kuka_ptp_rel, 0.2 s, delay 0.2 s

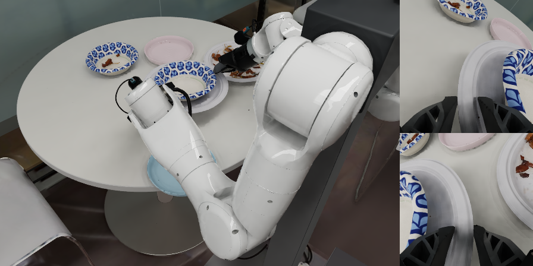R joints -103 -74 84 -126 75 44 -55, 424 -171 89, 69 12 -72, -27 -87 -41, 17. L joints 86 -74 -77 -104 -49 54 9, 494 60 91, 62 -49 -61, -27 -87 42, 19. Camera -126 576 764, 45 -54 -71, -77 -64 0

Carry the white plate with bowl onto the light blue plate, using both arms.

R: PTP_REL {A1 -0.71, A2 0.75, A3 -1.48, A4 -1.09, A5 -0.57, A6 -0.21, A7 0.50}
R: GRIP(0.0)
L: PTP_REL {A1 2.84, A2 4.99, A3 0.91, A4 -3.25, A5 -7.29, A6 -3.73, A7 5.40}
L: GRIP(0.0)
